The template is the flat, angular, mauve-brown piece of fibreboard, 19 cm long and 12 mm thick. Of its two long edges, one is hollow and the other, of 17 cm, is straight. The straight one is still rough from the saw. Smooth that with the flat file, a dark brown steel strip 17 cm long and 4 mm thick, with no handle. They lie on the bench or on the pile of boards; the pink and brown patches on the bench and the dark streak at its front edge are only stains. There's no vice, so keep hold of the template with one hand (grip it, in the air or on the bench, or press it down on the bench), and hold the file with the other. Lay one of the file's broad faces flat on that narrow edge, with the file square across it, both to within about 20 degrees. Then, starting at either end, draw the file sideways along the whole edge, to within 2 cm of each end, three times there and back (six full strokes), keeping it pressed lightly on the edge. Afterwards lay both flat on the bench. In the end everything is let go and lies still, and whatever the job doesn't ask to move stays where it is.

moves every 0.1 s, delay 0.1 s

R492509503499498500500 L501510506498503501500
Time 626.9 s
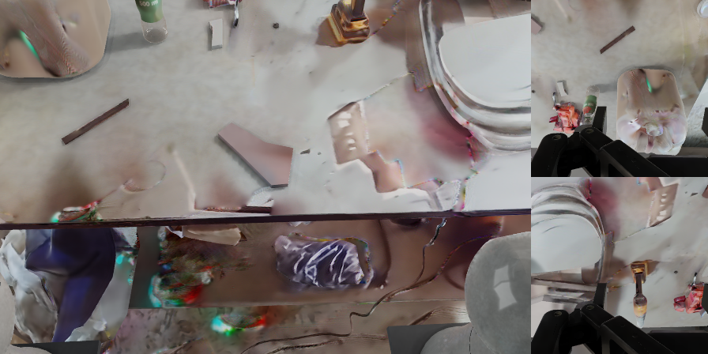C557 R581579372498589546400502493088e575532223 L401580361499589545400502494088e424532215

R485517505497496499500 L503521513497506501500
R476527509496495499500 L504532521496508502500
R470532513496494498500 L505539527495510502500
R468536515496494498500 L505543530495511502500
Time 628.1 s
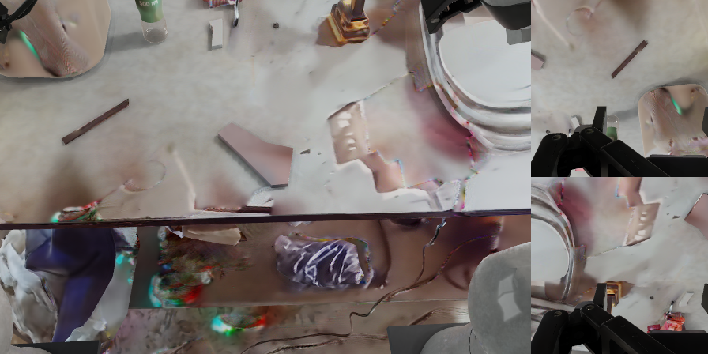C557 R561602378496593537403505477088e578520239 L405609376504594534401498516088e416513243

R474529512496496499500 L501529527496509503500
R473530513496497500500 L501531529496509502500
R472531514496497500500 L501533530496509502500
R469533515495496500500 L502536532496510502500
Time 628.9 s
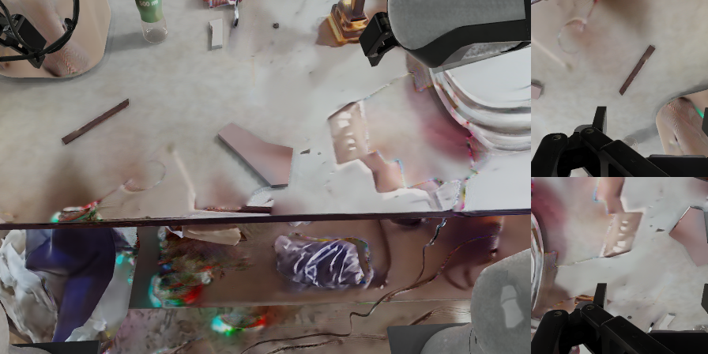C557 R546620383495595530406506467088e576510261 L407629388504597525406496533088e414507273

R472528516496497500500 L502532529497508501500
R471530516495497500500 L501534530497508502500
R471532517495496500500 L501535531497509502500
R468534518495496499500 L502539532496510502500
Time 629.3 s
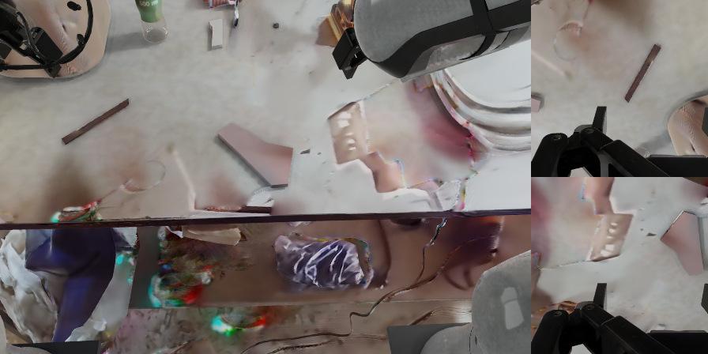C557 R539629385495597526408505462088e572507274 L408640394505598520409497540088e416508289

R472529516496497499500 L502532528497508502500
R472531516496496499500 L502535529497508503500
R471533517496496499500 L503536530497509502500
R470536518496495498500 L504540532496510502500
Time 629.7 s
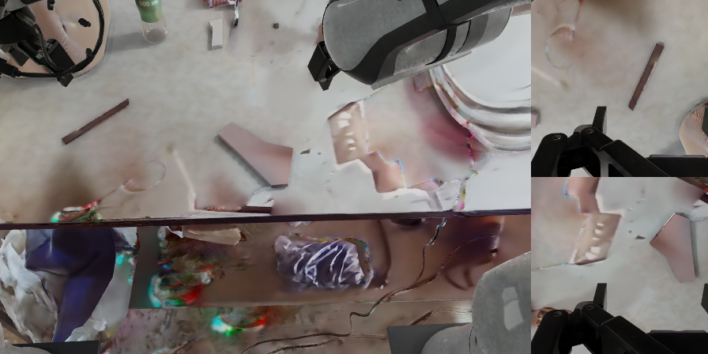C557 R531637388495598521409504458088e568506287 L409650400505599515412497548088e420512304

R474531517497496499500 L504533528497508502500
R473532517496496499500 L503536529497508502500
R472534517496495499500 L503538529497508501500
R469537518496495498500 L503541531497509501500
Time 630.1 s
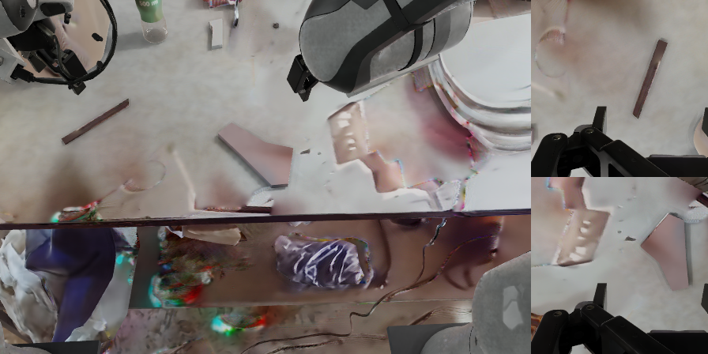C557 R524646390495598517412504453088e564508300 L410661406503599511416497555088e423518316

R473531516497496499500 L502534527497508501500
R472533517497496499500 L502536527497508501500
R472535517497496499500 L503538527497509501500
R470538518496495498500 L504542528496510501500
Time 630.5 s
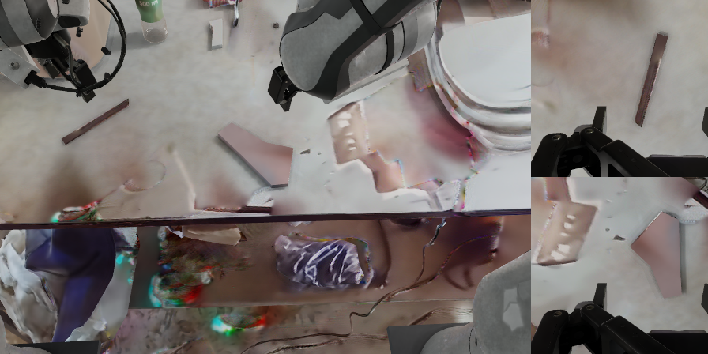C557 R517655393496599514414503448088e560512312 L411672411502600507421497561088e425526327

R475532516497496499500 L503535524496508500500
R474534517497496499500 L503538522496508500500
R474536517497496498500 L503540520495509500500
R472539518497495498500 L503544520495511501500
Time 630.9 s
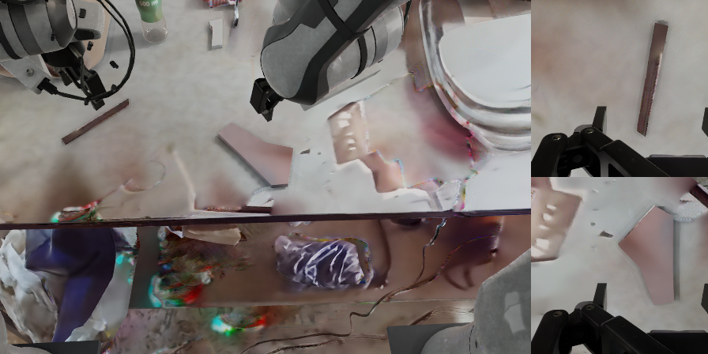C557 R510665395496599510417502444088e556518322 L412683416501600503425498567088e426535336

R477533516497496498500 L502536517495509501500
R478536517497496498500 L501524514497506500500
R478538517497496497500 L500511510498504499500
R478539517497495497500 L500502507499503499500
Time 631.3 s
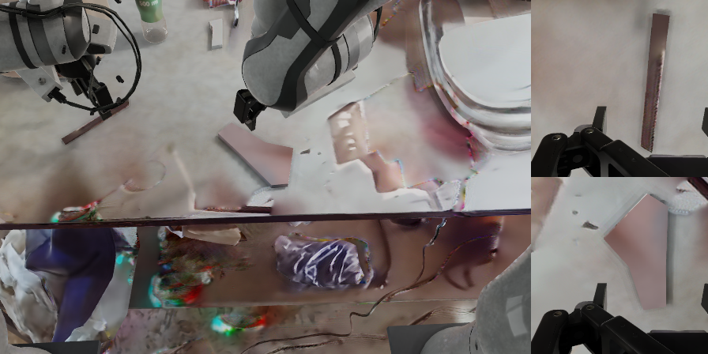C557 R502674398496600506420501440088e551525331 L412693419499600500429499571088e427542342

R481534515497496497500 L500497505499503499500
R485532514497496497500 L501496504
R490528513497496496500 L502497503
R493525512497496496500 L501497502
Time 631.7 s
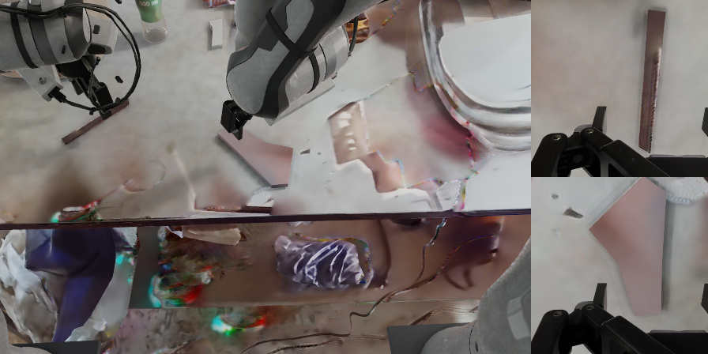C557 R497683399496600504422499438088e547532338 L412693420500600500430499572088e426543343

R494522511498496497500 L501498501
R495518510498496497500
R497515509499496497500
R498513508499496497500
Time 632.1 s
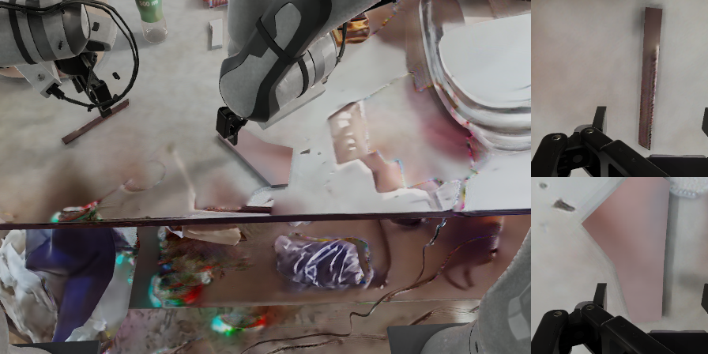C557 R495690401497600501423498436088e545538342 L412692421500600500431501573088e426543343

R498511508499496497500
R499511507499496497500
R499511507499496497500
R500508507499497497500
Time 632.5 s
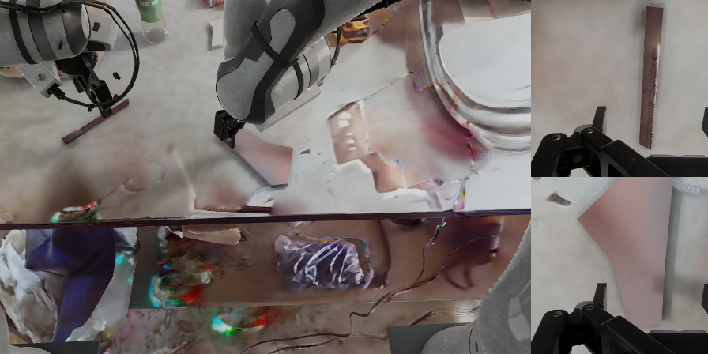C557 R493692401497600500424498435088e544541344 L412692421500600500431501573088e426543343

R501506506499497497500
R502503506500497497500
R502502505500498497500
R502501505500498497500
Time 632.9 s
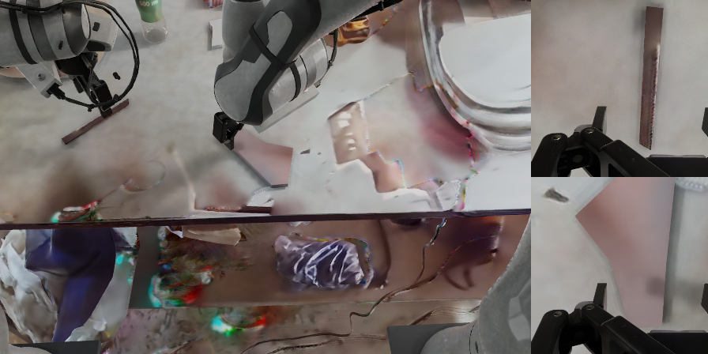C557 R493694402498600500424498435088e544542345 L412692421500600500431501573088e426543343

R503501505500498497500
R502501504
R501501503
hold
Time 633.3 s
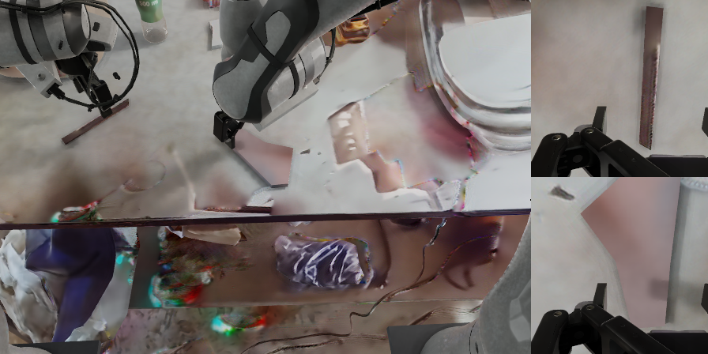C557 R494694403500600500425500433088e543542345 L412692421500600500431501573088e426543343

hold
hold
hold
hold
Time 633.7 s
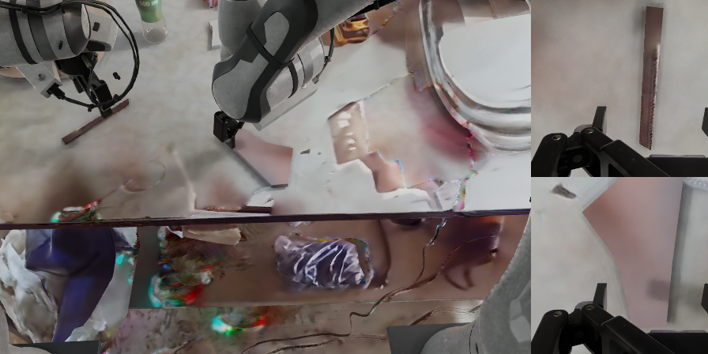C557 R493694403500600500426500433088e543543345 L412692421500600500431501573088e426543343

hold
R500502500 L499502500500499500461
R500505501 L499505501500500500461
R500506501 L499506501500500500465
R499508502 L499509502500500500475
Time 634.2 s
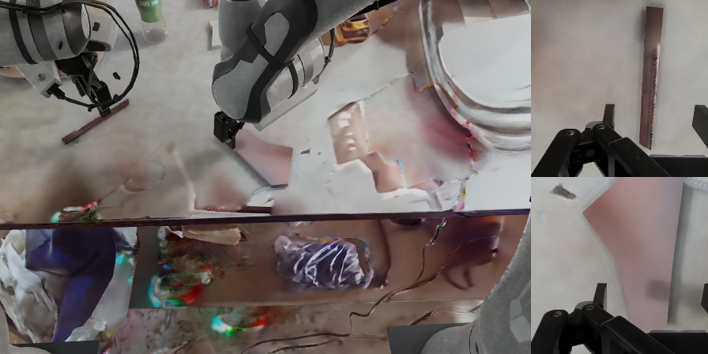C557 R494694403500600500426500433088e543543345 L412692421500600500431501573069e426543343

R498510502 L498512503500500500485
R498509502 L498513503
R498509503 L498515505
R497510503 L498516507
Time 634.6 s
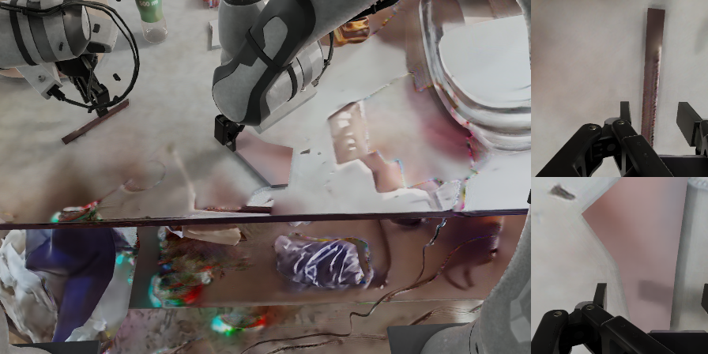C557 R494697403501600499426500433088e542545346 L412694420500600499431501573049e426544343

R497509503 L498515508
R497509503 L498516510
R497510503 L499517511
R497509504 L499517511
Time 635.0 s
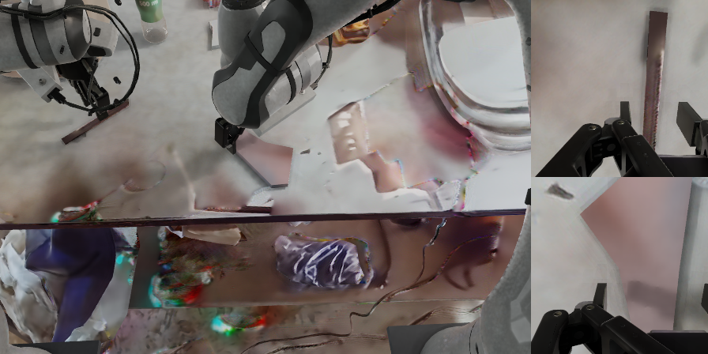C557 R494699403501600499426500433088e541546347 L412695420500600498431502573049e426545344

R496509504 L499518511
R496510504 L499518511
R496509504 L498517512
R496510503 L498518512
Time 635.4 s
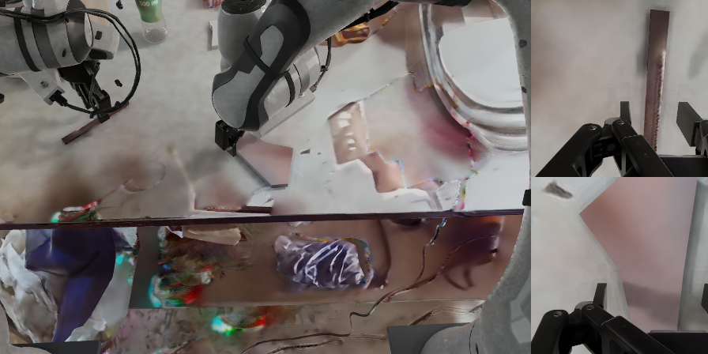C557 R494702403502600499426500433088e541549348 L412698420500600497431502573049e425547345

R496510503 L498518512
R496509503 L499517511
R496506503 L499516511
R496504503 L499516510
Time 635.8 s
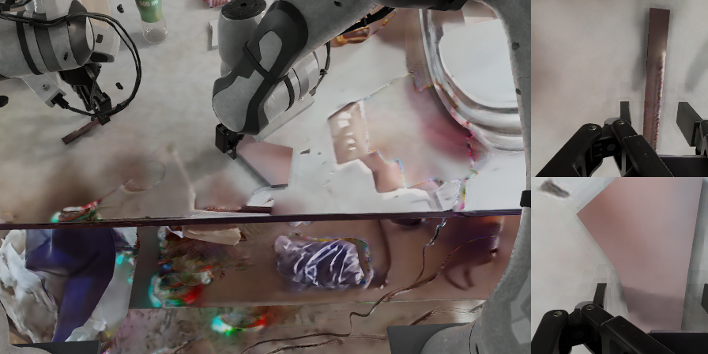C557 R494704403502600498426500433088e540550348 L412700420500600497431502573049e425549346

R496502503 L499515510
R496501503 L499515510
R497501503 L499515510
R498501502 L500515510
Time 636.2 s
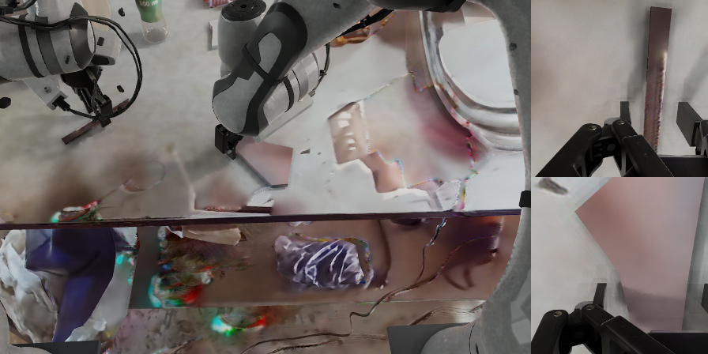C557 R493704404501600499426500433088e540551349 L412702420500600497431502573049e425550347

L500515510
L499515510
L499515510
L499516509
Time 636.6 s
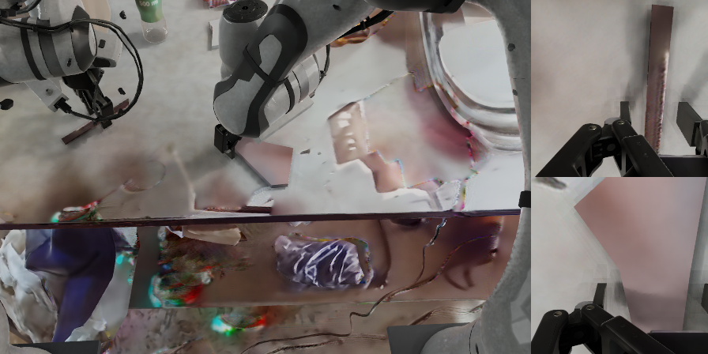C557 R493705404500600500426500433088e540551349 L412703420500600497431502573049e425551347

L499516509
L499516509
L499515509
L499517509
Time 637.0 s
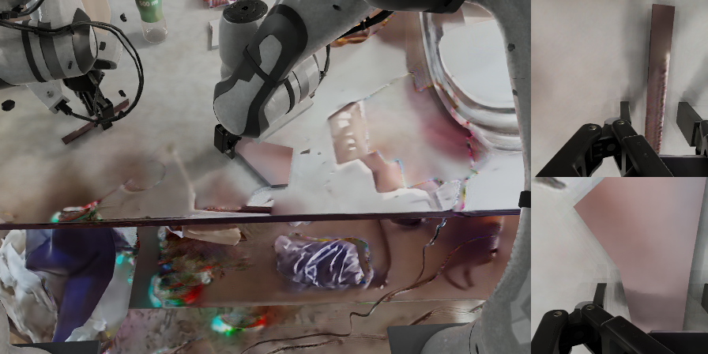C557 R493705404500600500426500433088e540551349 L412704421500600498431502573049e425552348

R500500500 L500500500500500500500
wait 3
R501499499
R501497499
R502497499
R502496499
R502496498
R502496498
R502496499
R502496499
R502496499499500500460 L500500500500500500460
R502496499499500500460 L500500500500500500460
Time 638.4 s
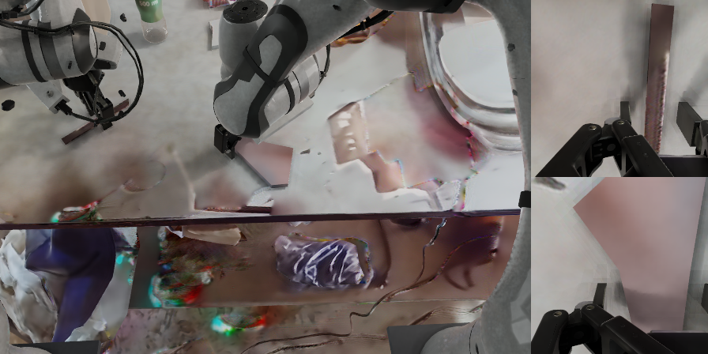C557 R493705404500600500426500433087e540551349 L412704421500600498432502573048e425552348

R502496499499500500460 L500501500500500500460
R502496499499500500460 L500502499500500500464
R502497498499500500460 L500502498500500500475
R501498498499499500460 L501503498499500500484
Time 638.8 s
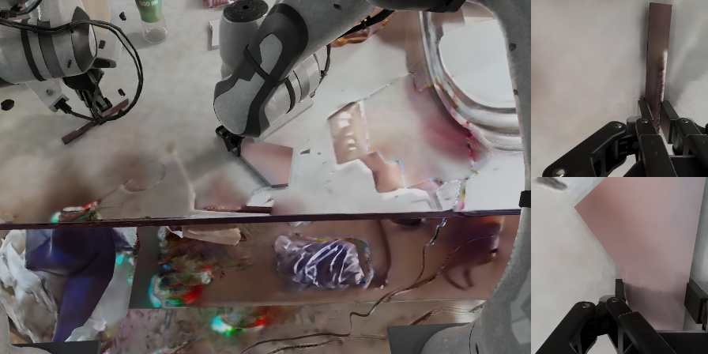C557 R493704404500600500425500433058e540551349 L412704421500600498432502573016e425552348

R500498498499499500460 L501502498499500500484
R499498499499499500460 L501502498499500500484
R499499499 L501502498
L501502498
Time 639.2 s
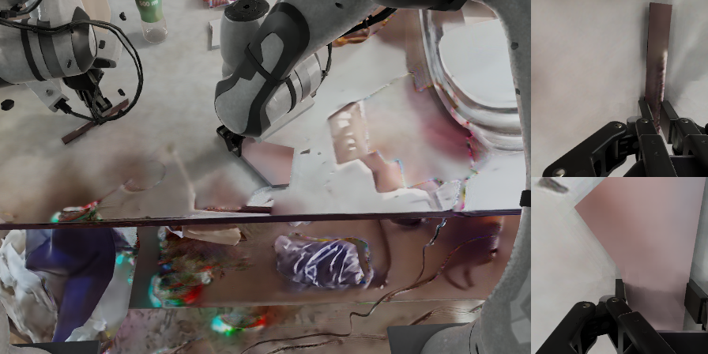C557 R493704404500600500425500433058e540550349 L412704421500600498432501573016e425552348

L501502498
L501502498
R499495500 L501498498
R499489500 L501493498
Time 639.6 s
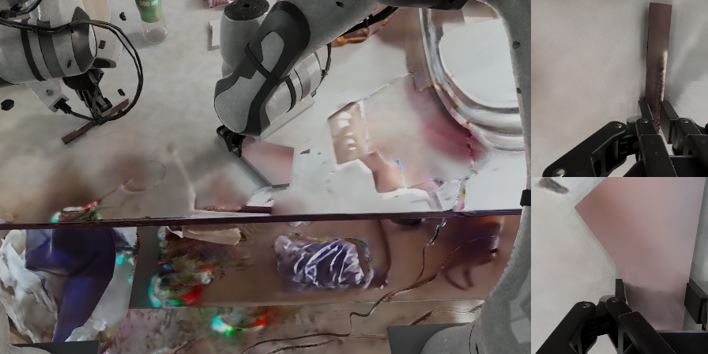C557 R494704404500600499426500433058e541550348 L412704421500600498432502573016e425551348

R496481496500496500490 L500483496
R494474491500491500490 L500474495
R489471482500485500490 L499464491499495501490
R485470476500480500490 L499455488497490502490
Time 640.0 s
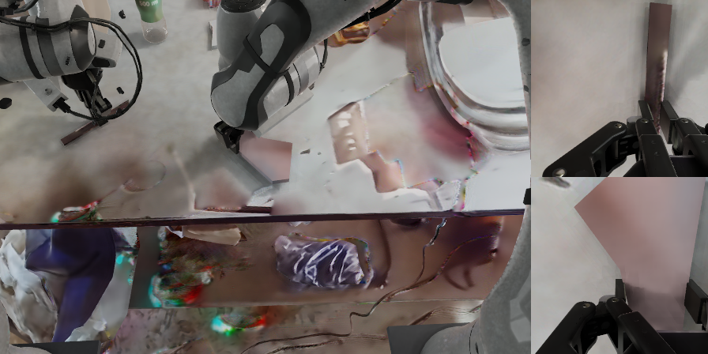C557 R491698402500600499431499428058e541546346 L412701419501600495431504573016e425549346

R482474470501478500490 L498451483493485504490
R481479467501476500490 L499451480491481505490
R480486465501476500490 L500453478490478506490
R479491465501476499490 L500457476489477506490
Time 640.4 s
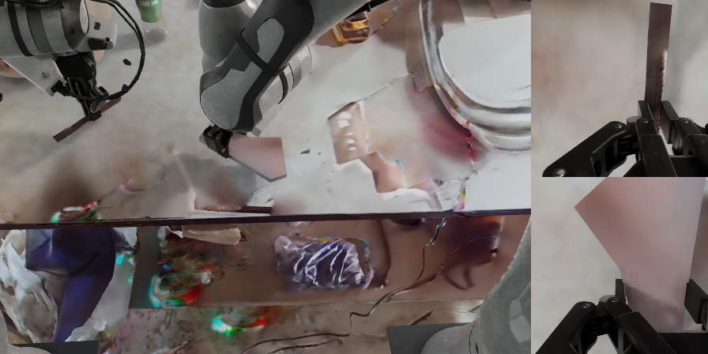C557 R484691393499600499450499413058e542541343 L412690413499599485420508559016e428542342

R478497465501476499490 L499460474489477506490
R476500465501475499490 L499462474489477506490
R475505466501475500490 L499464474490477506490
R475509468501475500490 L499465473490477506490
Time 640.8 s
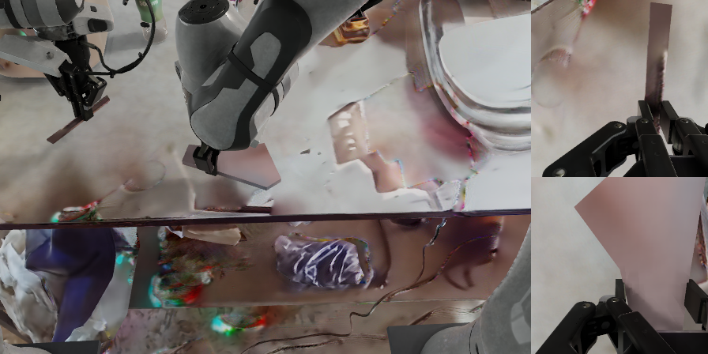C557 R478690382500600498474498404058e540539340 L412681403499595470408511537016e430537338

R477518473501475500490 L500467472490477506490
R479527478501476501490 L501468472490477505490
R484526487501483501490 L501470471490477505490
R487522495501490502490 L502472473491478505490
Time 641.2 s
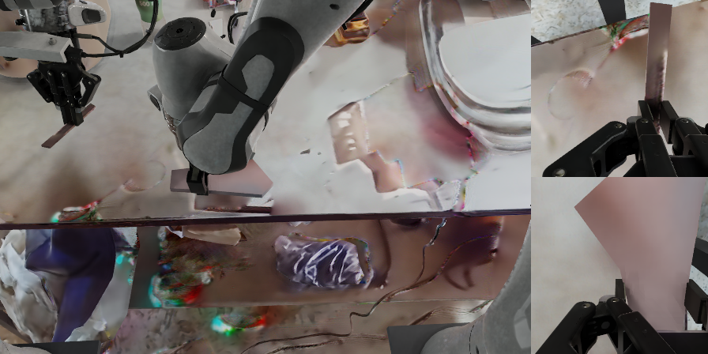C557 R473694373502600498498498400058e537540339 L411673393502590456401509513016e430534335

R489516502501496503490 L503478482494483504490
R490511506502498503490 L505482486496485503490
R490509507502499503490 L506485488497487502490
R490509507502499502490 L506487489497487501490
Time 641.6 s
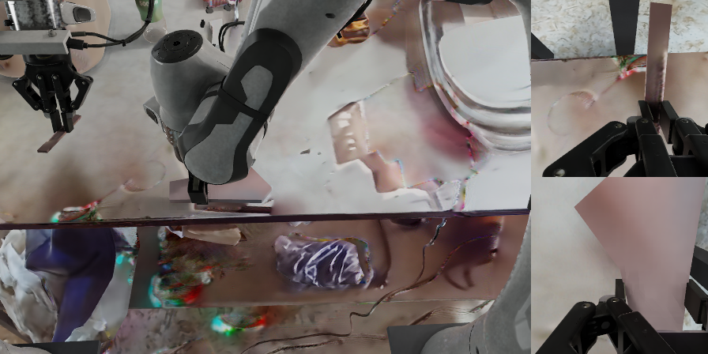C557 R473695372502600498501498400058e536541340 L411669385505585448400504497016e429532333

R492509505 L506488491498489501490
R494508503 L507489496500491500490
R496505501 L507492499501492500490
R498502501 L508494500501492499490
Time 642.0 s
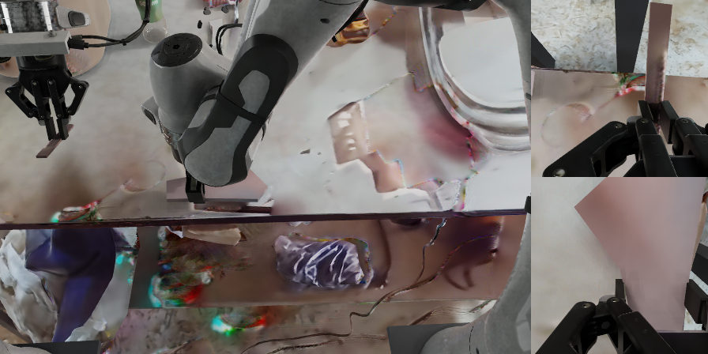C557 R471697373500600499502499400058e534543340 L410668381507582444401501489016e429531333

L508496500501491499490
R501498500 L507497500501491499490
R501498500 L506498501501491500490
R501498499 L506498504502494499490
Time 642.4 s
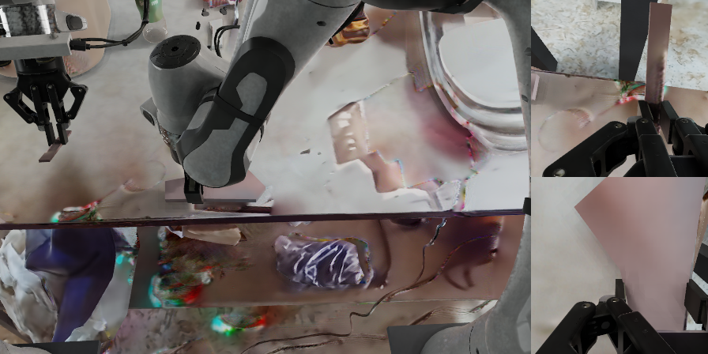C557 R470698374500600499502499400058e534544341 L411668377510581442402499482016e429531333

R501498499 L505497507503495499490
R501498499 L505497510503497498490
R501498499 L505497511504497498490
R501498499 L505497511504497498490
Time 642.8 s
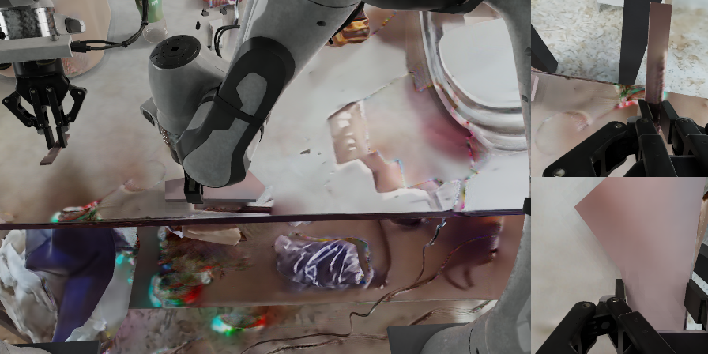C557 R470698374500600499502499400058e534544341 L411668376511580441402498480016e429531333

R501498499 L505497511504497498490
R501498499 L503497511504498499490
R501498499 L502497510503500499490
R501498499 L501498508
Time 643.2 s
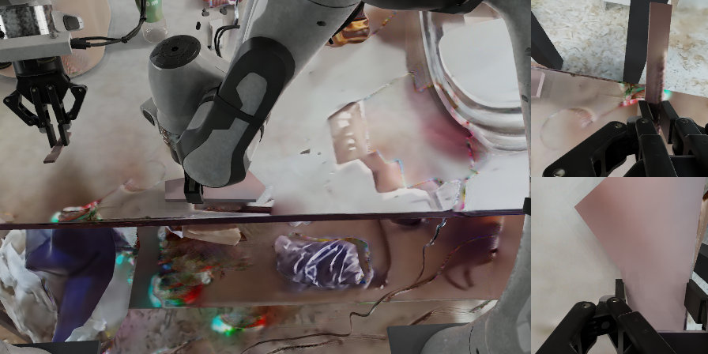C557 R470698374500600499502499400058e534544341 L412667378513581443403500477016e429531333

R501498499 L501499505
R502498499 L500501502
R502498499
R502498499
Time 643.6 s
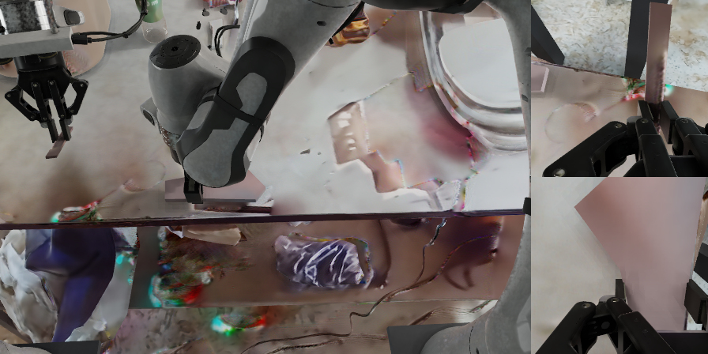C557 R470698374500600500502500400057e534544340 L413667379513582444402500478016e429530332

R502499499 L499502499
R502499499 L499502499
hold
hold
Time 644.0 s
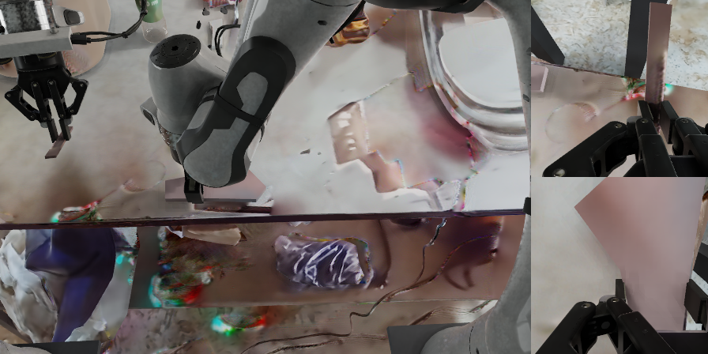C557 R471698374500600500502500400057e534543340 L412667379513582444402501478016e429531332

hold
hold
hold
hold
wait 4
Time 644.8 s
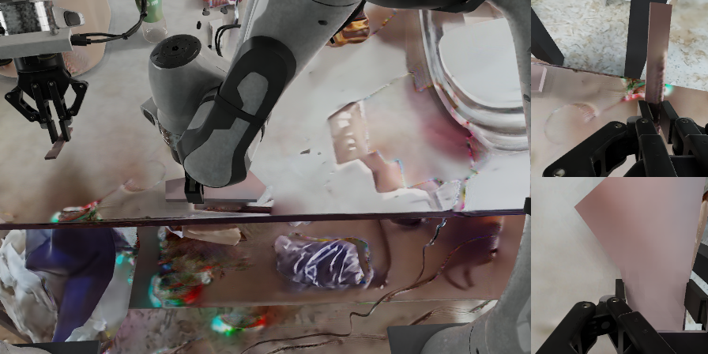C557 R471698374501600500502500400057e534543340 L412667379513582444402501479016e429531332

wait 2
R499502495
R499504490
R498507484
R497509479
R495510479
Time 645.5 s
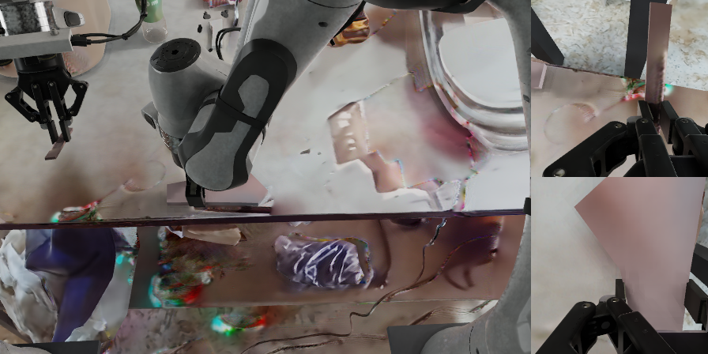C557 R472698371502600499501499400057e534543340 L412667379513582444402501479016e429531333

R495512481
R495512487
R496513491501500503490
R496513495501500503490
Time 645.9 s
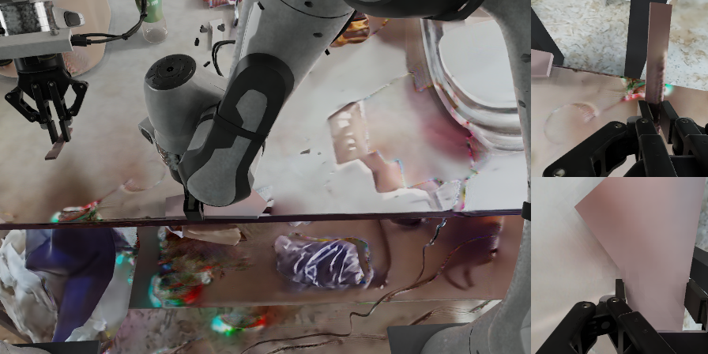C557 R471700365502600499501499400057e531543338 L412667379513582444402501479016e429531333

R496514497501500503490
R495512498
R494511499
R493510499500500503522
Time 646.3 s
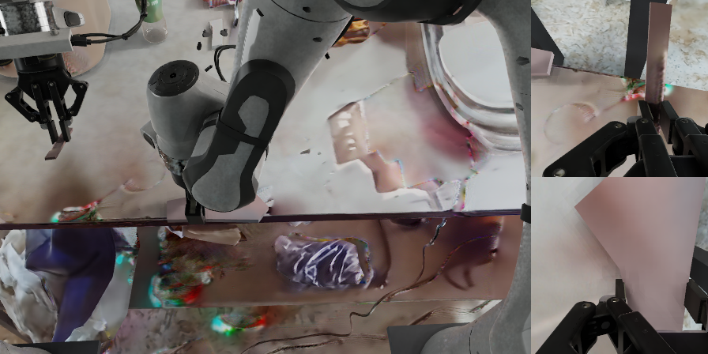C557 R472701365502600499501499400057e531544338 L412667379513582444402501479016e429531333

R494509499500500503522
R494509500500500503522
R494509499500500503516
R495509499500500502506
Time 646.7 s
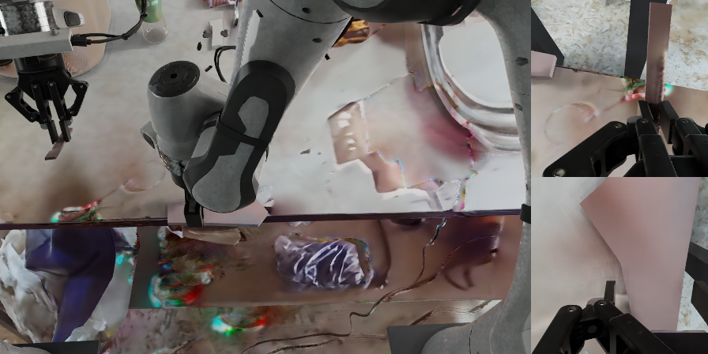C557 R471702365500600499501499400079e530544338 L412667379513582444402501479016e429531333

R496508499
R497505500
R497502502
R498500503
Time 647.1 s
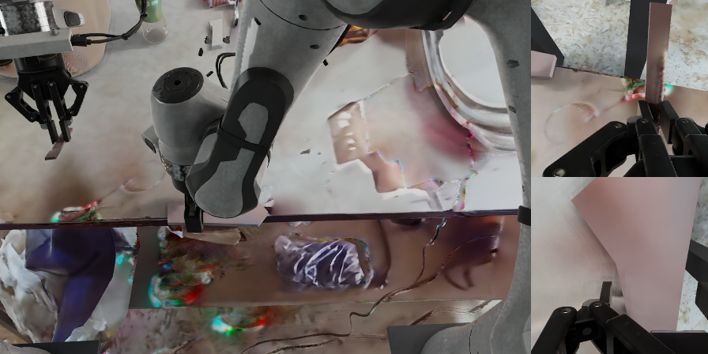C557 R471704364499600499501499400080e529546339 L412667379513582444402501479016e429531333

R499499503
hold
hold
R502490500 L508501497496500499490
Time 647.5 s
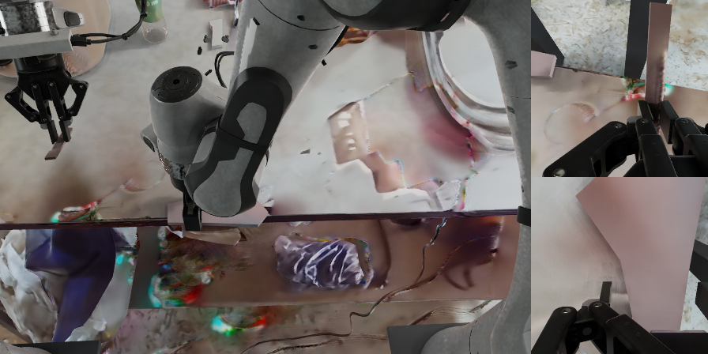C557 R470704365499600499501499400080e529545338 L412667379513582444402501478016e429531333

R502480500 L516503493492500499490
R506466501503498500500 L526505489488500498490
R510452501505496500500 L533508488484500498490
R514448499507495499500 L532509490484499499490
R520443497509494499482 L535510491483499499490
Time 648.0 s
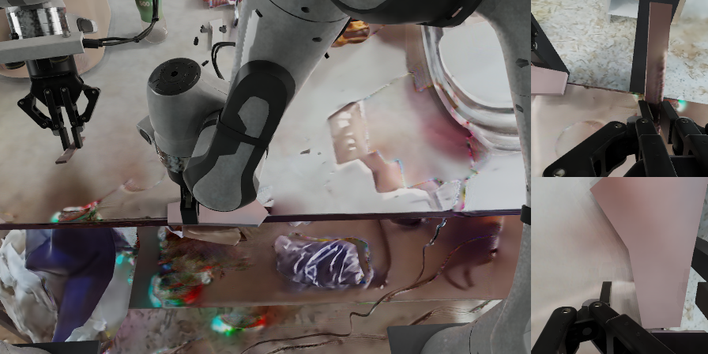C557 R469697367497600504504504400080e531541335 L421668375516574435402503479016e431534335

R524442497512493499482 L539511491482499499490
R525446496513493500484 L538510492483499500490
R525446496513493501495 L540510493483499500490
R525446496513493501500 L542509493482499500490
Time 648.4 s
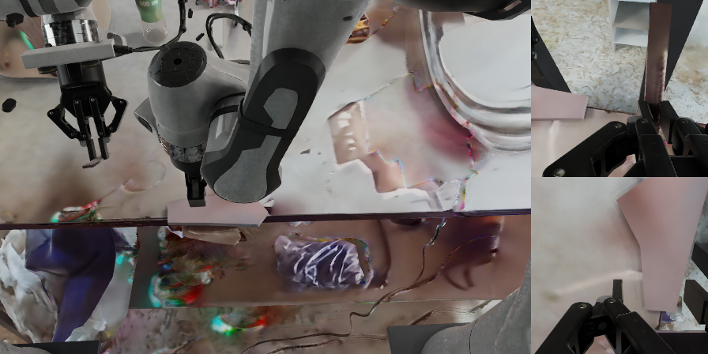C557 R473683369497599516512516402061e534530326 L432671371518564425402503479016e434541340

R524447496513493501500 L542508493483499500490
R517452496512494501500 L544508496482499500490
R509458494510494502500 L545508497482499500490
R503464494509495502500 L543507499482499500490
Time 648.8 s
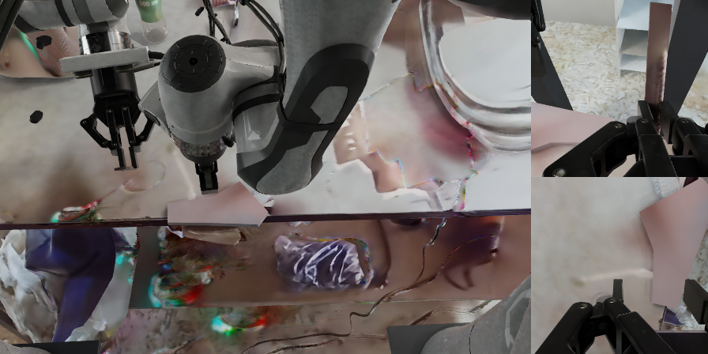C557 R476671370494596528519529406061e538522317 L446672368520551417402503478016e436549345

R503476494505497501500 L544507503483499500490
R505485494 L545506505484499500490
R507491494 L541505507486499501490
R509494495 L537504509489500502490
